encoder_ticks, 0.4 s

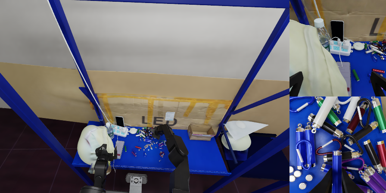R joints -63 7 62 -22 -18 59 25, 603 -82 33, 15 37 -92, 98 -17 9, 13. L joints -5 -7 5 136 9 1 -64, 363 239 243, 92 0 -39, 0 -100 0, 99. Camera -91 -38 1270, 69 4 -72, 8 -100 2
1326,2132,2758,1794,1842,2716,2328,13,1993,1969,2106,3596,2146,2061,1318,99

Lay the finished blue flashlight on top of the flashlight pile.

1309,2111,2784,1845,1873,2719,2273,0,1993,1969,2106,3596,2146,2061,1318,99
